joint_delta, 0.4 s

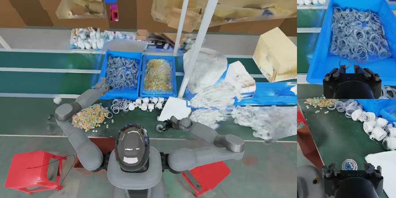R joints 18 15 -89 116 58 -21 -15, 389 -185 102, 31 53 -79, 86 -51 0, 79. L joints -20 -44 77 -70 -118 30 -28, 743 298 168, 62 -1 -79, -1 -100 0, 25. Camera -185 -48 1427, 54 -2 -84, 1 -100 2

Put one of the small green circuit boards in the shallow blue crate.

R487530506517540489563501 L500500500500500500499501
